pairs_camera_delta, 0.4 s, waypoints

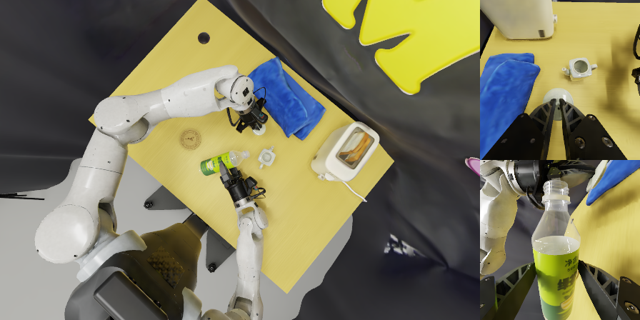R -63 11 773, -42 -90 13, 37 -3 93, 63. L 73 -132 781, 36 34 87, -63 77 -4, 7. Camera 905, 0 -6 -100

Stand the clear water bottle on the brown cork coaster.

R: position x=-20 y=-5 z=-5 rotation rx=+3.7 ry=+7.5 rz=-2.7 grip=-8 | L: position x=+6 y=+16 z=-1 rotation rx=-0.2 ry=+0.1 rz=+0.2 grip=-7
